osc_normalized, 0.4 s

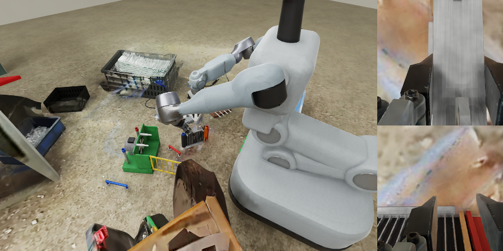R 410 -141 152, 0 0 -100, -60 -80 0, 30. L 373 -28 108, -36 -44 -82, -77 64 0, 29. Camera -36 773 1090, 34 -62 -71, -88 -48 0

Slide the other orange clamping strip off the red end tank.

[-0.136, 0.018, 0.043, 0.000, 0.000, 0.000, 0.42, 0.000, 0.000, 0.000, 0.000, 0.000, 0.000, 1.00]
